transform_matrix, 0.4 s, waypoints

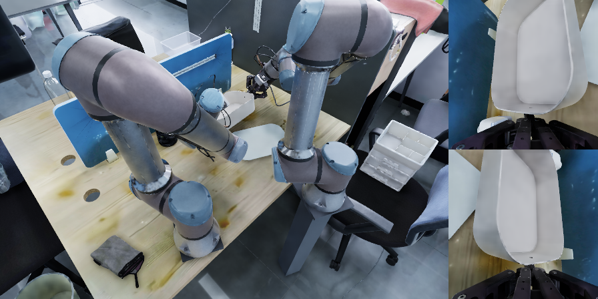R 543 -161 99, 34 44 -83, 77 38 51, 0. L 420 87 97, 56 -2 -83, -77 -38 -52, 0. Camera -408 281 862, 64 -22 -74, -33 -94 -1
right matrix: -0.544 0.768 0.338 0.543 0.813 0.385 0.436 -0.161 0.205 0.512 -0.834 0.099; gripper: 0.000
left matrix: 0.305 -0.767 0.564 0.420 -0.924 -0.382 -0.019 0.087 0.231 -0.515 -0.825 0.097; gripper: 0.000

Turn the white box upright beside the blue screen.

right matrix: -0.562 0.698 0.443 0.568 0.804 0.336 0.491 -0.174 0.194 0.632 -0.750 0.086
left matrix: 0.273 -0.694 0.666 0.448 -0.938 -0.345 0.024 0.073 0.213 -0.631 -0.745 0.086
